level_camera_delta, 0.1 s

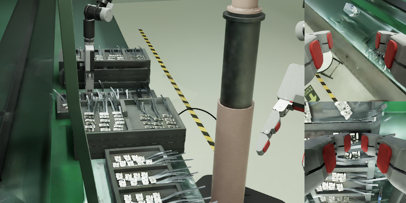R -308 848 1897, -6 100 0, -16 -1 99, 30. L 333 589 928, -44 66 -61, -82 -1 57, 105. Base. Camera 890, 0 42 91, 100 0 0

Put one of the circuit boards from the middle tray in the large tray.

R499507500500500500503 L500500500500500500499
